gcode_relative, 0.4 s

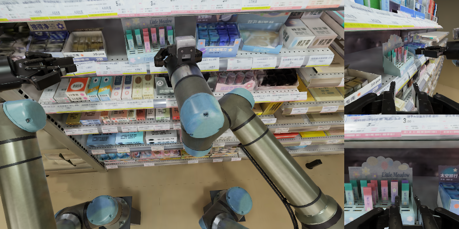R 372 -34 1311, 98 11 -15, 11 -99 0, 25. L 297 254 1318, 48 -84 -26, -87 -50 1, 30. Camera -92 -3 1625, 56 -3 -83, -6 -100 -1

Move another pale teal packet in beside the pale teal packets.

T1 G91 G1 X37.7 Y4.1 Z-0.2 A-0.1 B-0.2 C-0.2 S25.4
T2 G91 G1 X0.0 Y0.0 Z0.0 A0.0 B0.0 C0.0 S30.1
